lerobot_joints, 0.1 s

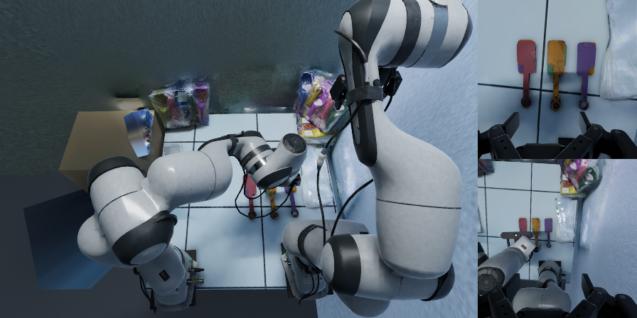R joints -5 -36 -4 -99 -2 63 -9, 271 -321 614, 0 0 -100, 0 -100 0, 90. L joints -54 -6 -9 -138 1 131 -65, 228 -160 190, 3 2 -100, 3 -100 -2, 89. Camera -171 4 1183, 48 -2 -88, -7 -100 -1
{"right_j1.pos": -5.0, "right_j2.pos": -35.6, "right_j3.pos": -4.0, "right_j4.pos": -99.2, "right_j5.pos": -2.3, "right_j6.pos": 62.8, "right_j7.pos": -9.3, "right_grip.pos": 100, "left_j1.pos": -53.6, "left_j2.pos": -5.8, "left_j3.pos": -9.2, "left_j4.pos": -137.7, "left_j5.pos": 1.3, "left_j6.pos": 131.2, "left_j7.pos": -65.2, "left_grip.pos": 100}

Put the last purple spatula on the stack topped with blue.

{"right_j1.pos": -5.0, "right_j2.pos": -35.6, "right_j3.pos": -4.0, "right_j4.pos": -99.2, "right_j5.pos": -2.3, "right_j6.pos": 62.8, "right_j7.pos": -9.3, "right_grip.pos": 100, "left_j1.pos": -53.6, "left_j2.pos": -5.5, "left_j3.pos": -8.6, "left_j4.pos": -138.9, "left_j5.pos": -1.5, "left_j6.pos": 132.9, "left_j7.pos": -61.9, "left_grip.pos": 99}
